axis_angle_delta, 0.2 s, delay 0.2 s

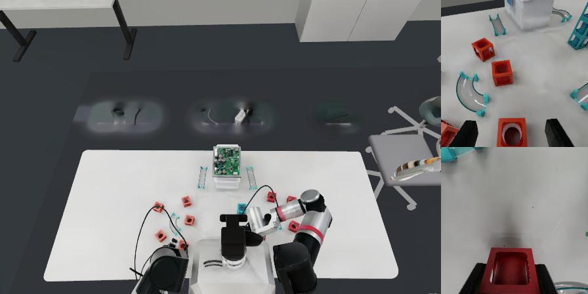R 184 -160 56, -3 -15 -99, 98 -21 0, 45. L 127 248 117, 79 -31 -53, -37 -93 0, 66. Camera -89 17 1425, 51 2 -86, 0 -100 -2

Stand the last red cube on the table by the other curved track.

right position: -1.5 -3.1 -0.6; rotation: -0.57 0.01 -0.82 1.9; gripper: 3.2
left position: 0.0 0.0 0.0; rotation: -0.94 -0.10 -0.33 0.1; gripper: 6.7
